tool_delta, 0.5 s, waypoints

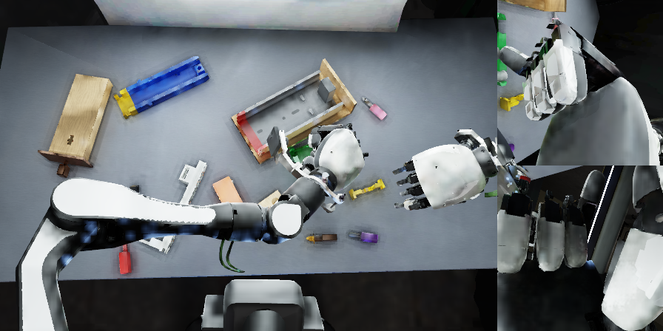R 305 737 159, 4 87 -49, 99 1 11, 33, tips 39 101 69, 40 44 76, 25 72 4, 39 72 -9, 55 69 -26. L 122 797 262, 10 99 10, 81 -13 56, 13, tips 31 -88 67, 31 -50 67, 17 -69 6, 32 -69 -7, 46 -70 -20. Camera 867, -2 96 29, 100 2 0

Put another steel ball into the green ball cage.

R500500500500500500506t500500500i500500500 L515534516508528527487t500500500i500500500
